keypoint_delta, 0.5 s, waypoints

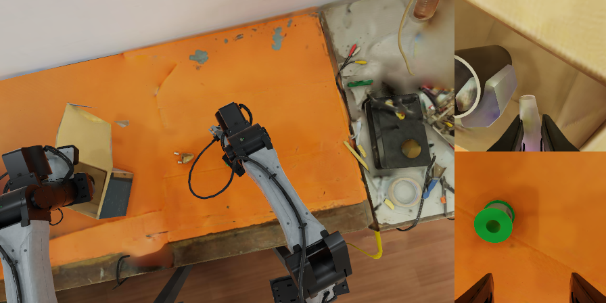R 32 805 96, 1 100 2, 73 -2 69, 55. L -374 736 15, -7 98 16, 98 4 18, 15. Camera 890, -2 99 13, 100 2 0

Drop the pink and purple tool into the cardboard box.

R472506501500499499497502490 L500494497484499503513500508
